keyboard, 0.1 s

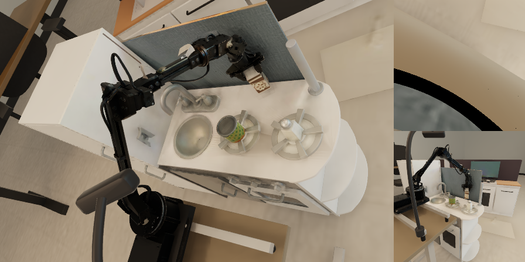R -233 584 516, -4 98 17, 99 1 15, 37. Camera 700, -51 72 48, 82 58 0

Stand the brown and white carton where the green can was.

> f1 x6
